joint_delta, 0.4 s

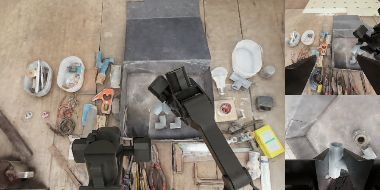R joints 23 132 121 -54 -7 65, 496 49 106, 33 27 -90, -57 -71 -42, 25. L joints 1 71 73 -44 -1 0, 357 197 278, 75 3 -66, 3 -100 -1, 86. Camera 272 95 895, 29 5 -96, 1 -100 -5

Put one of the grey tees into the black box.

R556563483576495478475
